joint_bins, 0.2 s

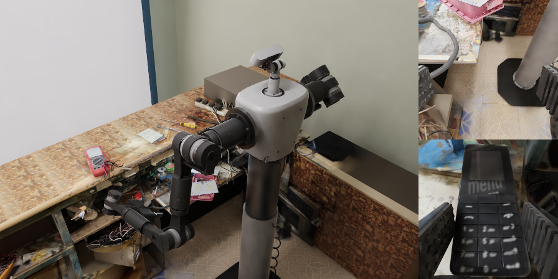R joints -49 69 -16 -89 -18 63 104, 444 -227 35, 75 16 -64, 21 -98 0, 48. L joints -79 -73 77 -98 -75 97 94, 326 420 115, 2 -83 -55, -100 -3 0, 79. Camera -866 1068 1458, 63 -53 -56, -64 -77 0

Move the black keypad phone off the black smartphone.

126 130 129 134 126 124 129 14 128 128 128 128 128 128 128 250
